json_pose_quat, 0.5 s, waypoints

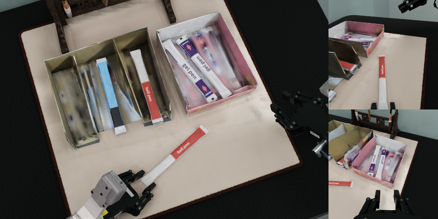R 419 -261 122, 78 41 -47, 47 -88 1, 28. L 363 37 21, 37 -78 -50, -90 -43 0, 28. Camera 179 49 1000, 31 -9 -95, -28 -96 0
{"right": {"position": [0.419, -0.261, 0.122], "rotation": [0.121, -0.831, -0.207, -0.502], "gripper": 0.028}, "left": {"position": [0.363, 0.037, 0.021], "rotation": [0.269, 0.733, -0.460, 0.423], "gripper": 0.028}}

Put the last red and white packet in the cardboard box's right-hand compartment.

{"right": {"position": [0.418, -0.261, 0.122], "rotation": [0.121, -0.831, -0.208, -0.502]}, "left": {"position": [0.364, 0.036, 0.015], "rotation": [0.267, 0.735, -0.457, 0.425], "gripper": 0.018}}
